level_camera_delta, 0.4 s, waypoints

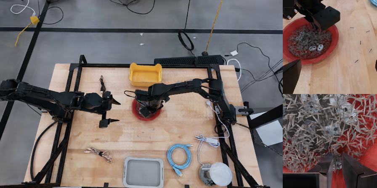R 73 999 365, -1 100 -1, 77 1 64, 8. L -124 872 306, 79 61 3, -2 7 -100, 80. Camera 1015, 0 91 43, 100 0 0

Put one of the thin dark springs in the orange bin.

R523424499507484542492 L501494500500500496500
